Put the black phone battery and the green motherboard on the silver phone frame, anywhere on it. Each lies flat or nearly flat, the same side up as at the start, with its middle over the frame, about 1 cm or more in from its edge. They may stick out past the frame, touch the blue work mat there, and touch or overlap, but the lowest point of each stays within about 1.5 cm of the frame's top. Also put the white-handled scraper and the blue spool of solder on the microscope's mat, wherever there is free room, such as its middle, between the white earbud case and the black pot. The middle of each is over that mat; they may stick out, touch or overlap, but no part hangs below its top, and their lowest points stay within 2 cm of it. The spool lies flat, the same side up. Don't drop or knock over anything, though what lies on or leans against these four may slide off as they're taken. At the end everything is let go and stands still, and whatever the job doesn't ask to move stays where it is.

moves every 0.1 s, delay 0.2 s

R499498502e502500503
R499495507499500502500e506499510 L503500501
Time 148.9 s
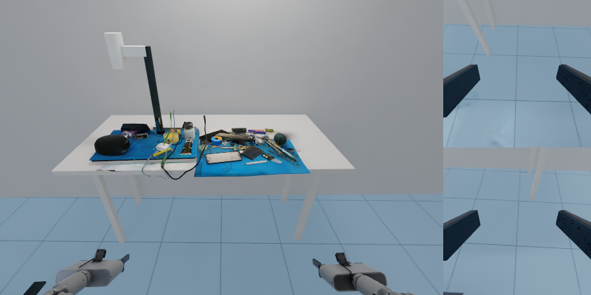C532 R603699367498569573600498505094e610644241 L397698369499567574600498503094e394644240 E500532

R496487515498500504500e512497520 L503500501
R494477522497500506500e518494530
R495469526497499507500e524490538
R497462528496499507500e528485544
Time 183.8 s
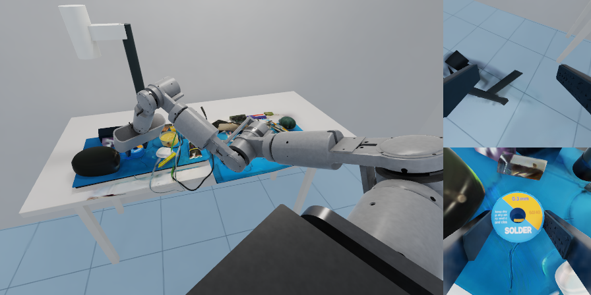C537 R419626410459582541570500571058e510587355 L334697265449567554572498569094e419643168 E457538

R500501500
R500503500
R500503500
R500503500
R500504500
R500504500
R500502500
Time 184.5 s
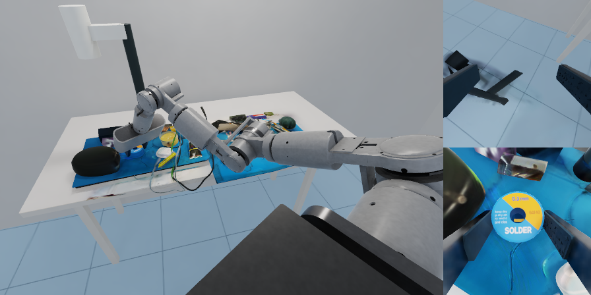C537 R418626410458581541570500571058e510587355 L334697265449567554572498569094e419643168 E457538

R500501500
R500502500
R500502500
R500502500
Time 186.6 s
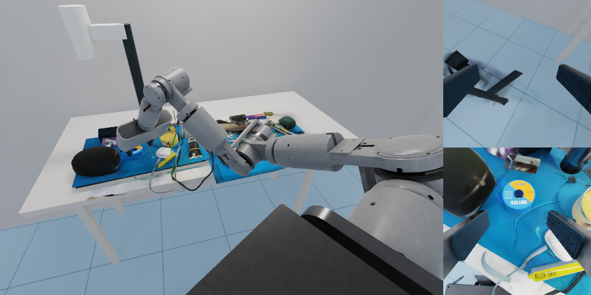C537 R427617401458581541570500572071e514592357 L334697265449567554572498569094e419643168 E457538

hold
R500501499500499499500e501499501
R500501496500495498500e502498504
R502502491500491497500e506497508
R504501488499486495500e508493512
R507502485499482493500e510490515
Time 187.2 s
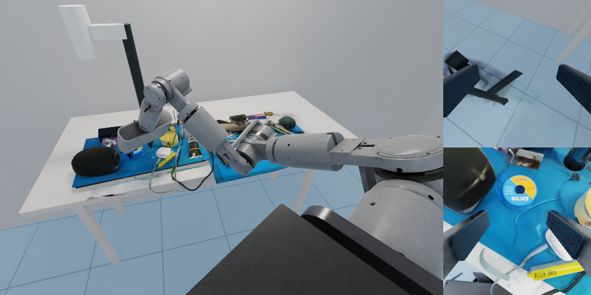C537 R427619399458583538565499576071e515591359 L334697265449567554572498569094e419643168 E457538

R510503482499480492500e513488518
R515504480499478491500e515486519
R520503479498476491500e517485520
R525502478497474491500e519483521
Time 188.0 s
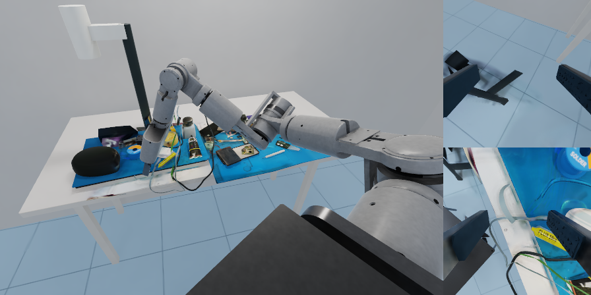C537 R443621381465594503500496600071e529580373 L334697265449567554572498569094e419643168 E457538

R535493482494479495500e520483514
R533491484494481496500e519485512
R529491487494484498500e517487510
R524492490494488499500e515490508
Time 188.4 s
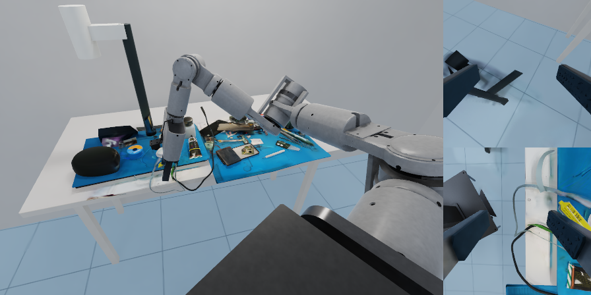C537 R458618373474596485467506594071e537574379 L334697265449567554572498569094e419643168 E457538

R518493493496491499500e511492505
R511495496498495499500e506494503
R504498499e502497501
hold
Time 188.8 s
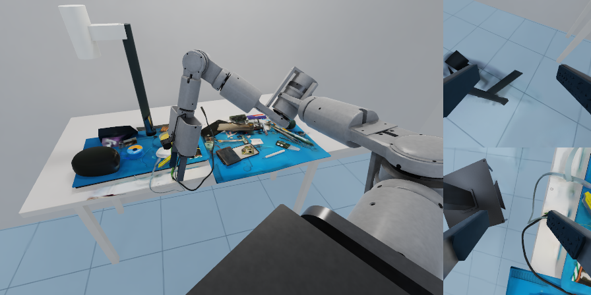C537 R465616370479595476455512588071e542570382 L334697265449567554572498569094e419643168 E457538

hold
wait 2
R505501505e505499502
R517505520502498500500e518495507
R534510539505497499500e536488512
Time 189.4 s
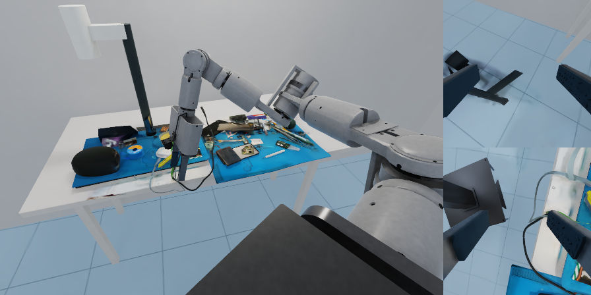C537 R466616370479595476454513588071e545569383 L334697265449567554572498569094e419643168 E457538

R552512554507498498500e553483514
R569513562507499498500e567480512
R584514564505500499500e578479506
R595515559504501500500e584480498
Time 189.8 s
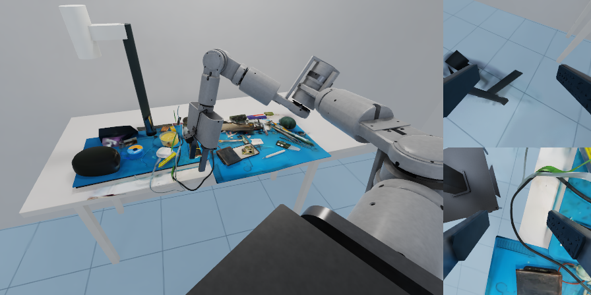C537 R487621391482597483450506586071e564563386 L334697265449567554572498569094e419643168 E457538

R600515549503502500500e583482489
R600515537502503501500e578485481
R591514525501504502500e570489475
R578513514500504503500e558493474
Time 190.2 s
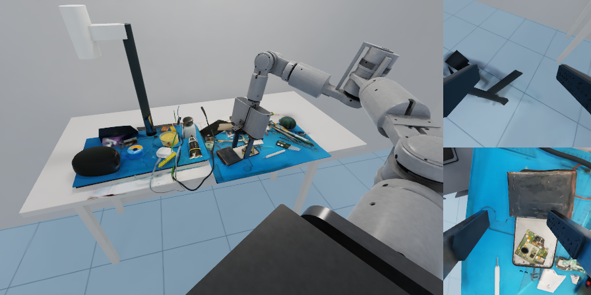C537 R533628412481597488451502587071e599556382 L335697265449567554572498569094e419643168 E457538

R558511506499504503500e543496477
R535507502500503502500e525498485
R513502500e510499494
R502500500
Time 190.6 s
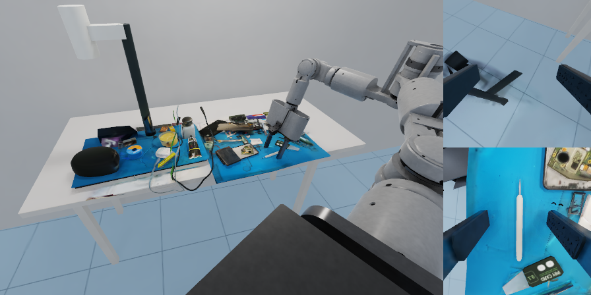C537 R553632415478597488455501589071e615554375 L335697265449567554572498569094e419643168 E457538

hold
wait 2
R500500501499500500494
R500501502499500500494
R499502503500500500489
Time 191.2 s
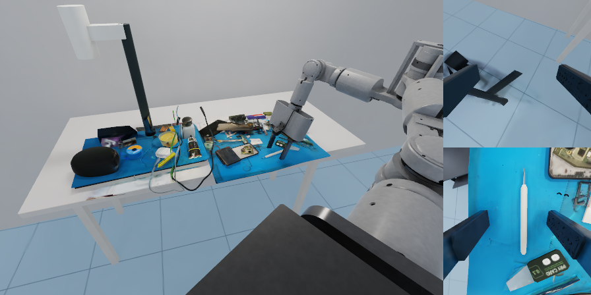C537 R553632415477597488454500589068e616554374 L335697265449567554572498569094e419643168 E457538

R499502503500500500489
R499501503500500500489
R499501503500500500489
R500502503500500500489
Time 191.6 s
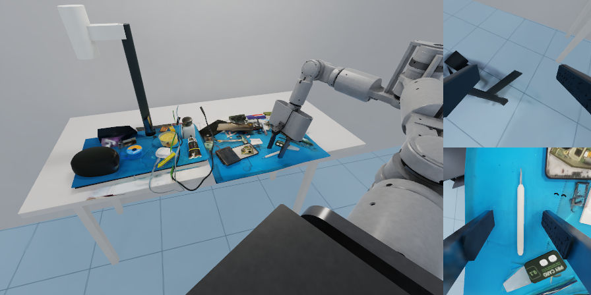C537 R553633416477597488454500589054e615554375 L335697265449567554572498569094e419643168 E457538

R500501502500500500489
R500502501499500500489
R500503500499500500489
R500503500500500500489
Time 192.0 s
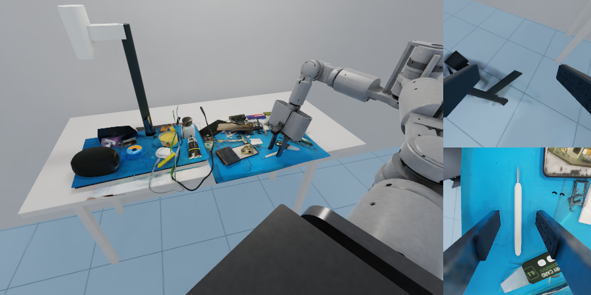C537 R553633417477597488454501589039e615554375 L335697265449567554572498569094e419643168 E457538

R500503500500500500489
R500503500500500500491
R500503500500500500494
R500503500
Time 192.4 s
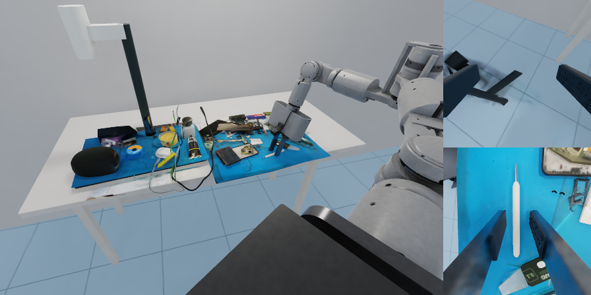C537 R553634417477597488455500589025e614554375 L335697265449567554572498569094e419643168 E457538

R500502500
R500502500
hold
R500502500
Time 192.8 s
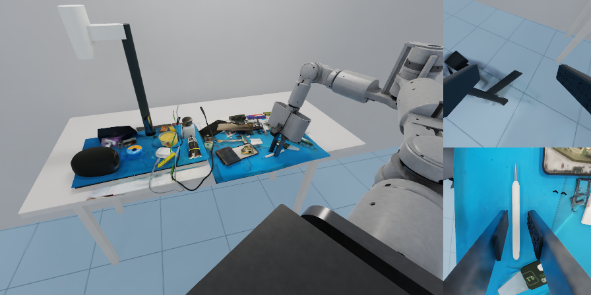C537 R553635417477597488455500589023e614554375 L335697265449567554572498569094e419643168 E457538

R500502500
R500502500
R500500500
hold
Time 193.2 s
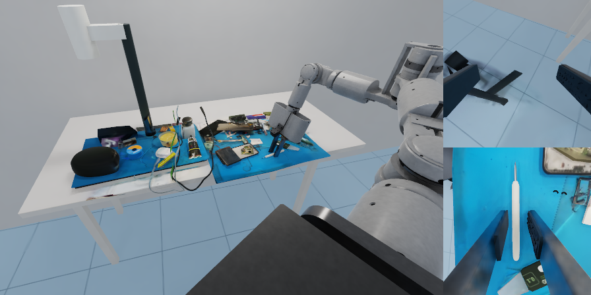C537 R552635417477596488455500589022e615554375 L335697265449567554572498569094e419643168 E457538

hold
R501499500
R501498500
hold
R501500500500500500494
R500500500500500500494
R500500500500500500490
R500500500500500500491
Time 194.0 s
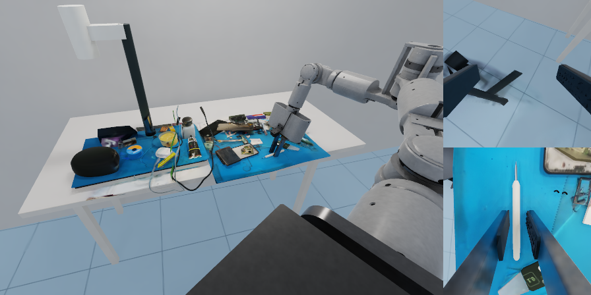C537 R553635417477597488455500589018e615554375 L335697265449567554572498569094e419643168 E457538

R500500500500500500493
hold
hold
hold
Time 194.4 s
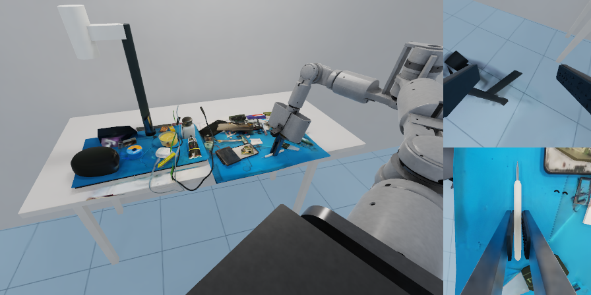C537 R553635417477597488455500589008e615554375 L335697265449567554572498569094e419643168 E457538

hold
R500489500
R500478500
R486468494
R473463487
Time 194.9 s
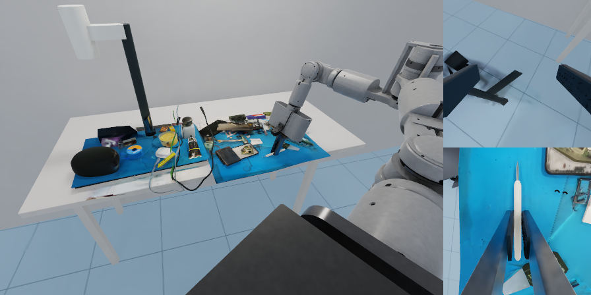C537 R553631417478597487454501589008e614553376 L335697265449567554572498569094e419643168 E457538

R481478491
R495494498
hold
hold
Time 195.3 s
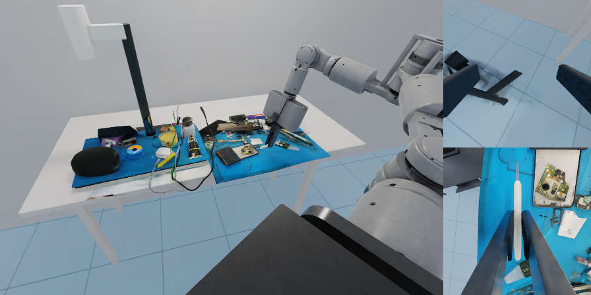C537 R545622413477597488454500589008e611551377 L334697265449567554572498569094e419643168 E457538

hold
R489496502501500501500e494500503
R460485508503501504500e478499511
R422470509503501507500e456498520
R389458502503501511500e436498524
R369450486501501515500e424499521
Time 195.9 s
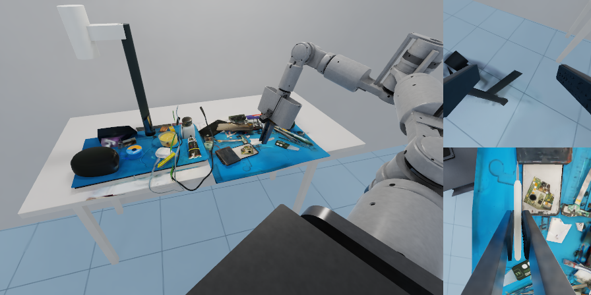C537 R530615417472596492456495590008e601551381 L335697265449567554572498569094e419643168 E457538

R364446467496500517500e418502515
R372446451492500517500e418504507
R390452444490499515500e427505499
R419462449490499512500e443504495
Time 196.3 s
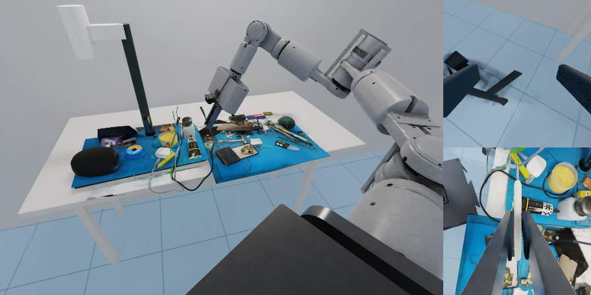C537 R474593405450586488460489591008e572551387 L334697265449567554572498569094e419643168 E457538

R453476466493499507500e466503495
R483491486497499502500e486501498
R496499497
hold
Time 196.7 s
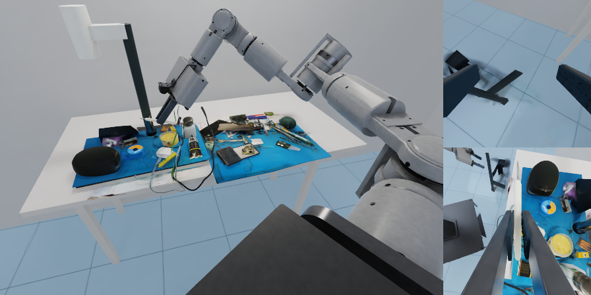C537 R452582390441578479460494591008e554552386 L334697265449567554572498569094e419643168 E457538

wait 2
R491509503499504498500e492502498
R470534507497513493500e470506492
R449563508496521487500e446511483
R443584504497525483500e431514472
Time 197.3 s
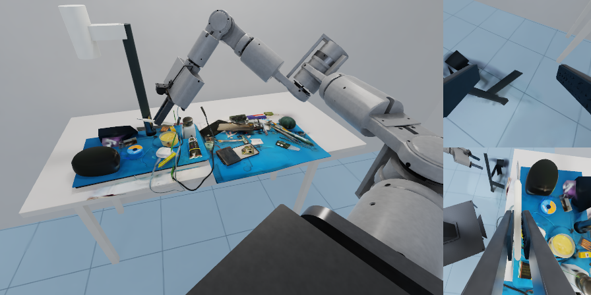C537 R447588393443580483470498595008e547554383 L335697265449567554572498569094e419643168 E457538

R450588497501525483500e432516465
R464576493504520486500e444515465
R480548493504512491500e465509474
R493519496502504496500e486503489
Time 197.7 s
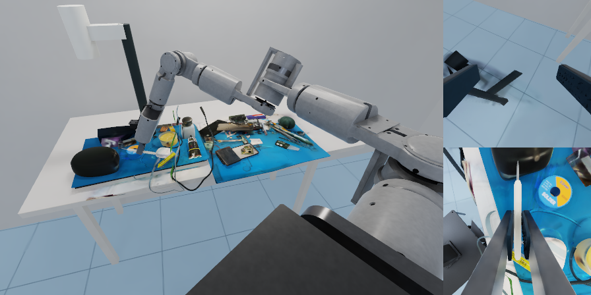C537 R426622393459591501505502600008e525559374 L334697265449567554572498569094e419643168 E457538

R498503499
hold
hold
hold
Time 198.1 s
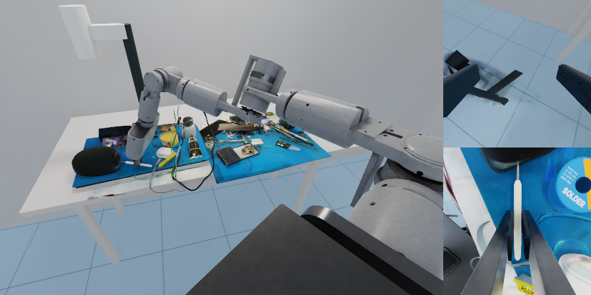C537 R425627393463593504509500600008e518560369 L334697265449567554572498569094e419643168 E457538

hold
R500501500
R500503500
R500503500
R500503500
R500504500
R500504500
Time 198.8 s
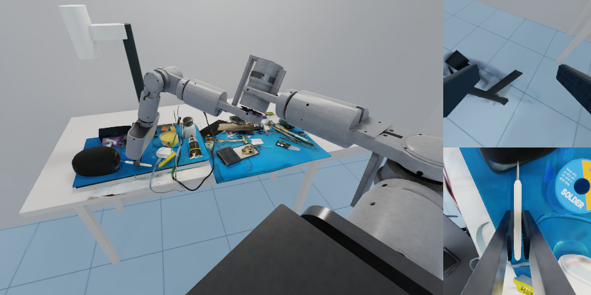C537 R424628393463593504510500600008e518561369 L334697265449567554572498569094e419643168 E457538

R500503500
hold
R500502500
R501502500
